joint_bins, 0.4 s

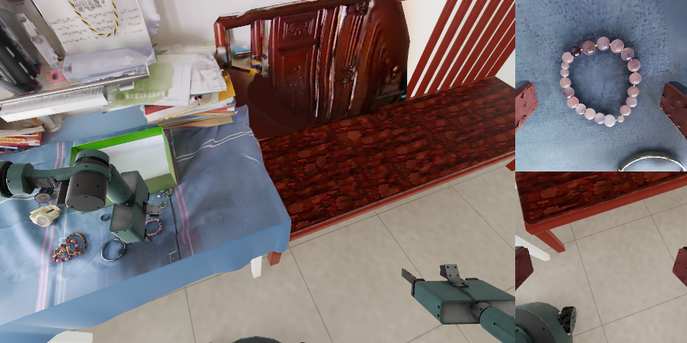R joints 68 -84 70 131 -19 -60 -158, 352 -408 30, 63 2 -77, 2 -100 -2, 86. L joints -3 56 15 -107 -77 73 4, 484 297 24, 0 0 -100, -98 -17 0, 75. Base. Camera 211 0 653, 58 0 -81, 0 -100 0

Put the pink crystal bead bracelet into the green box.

128 128 128 128 128 128 128 255 131 129 130 130 131 125 128 219 128 128 128
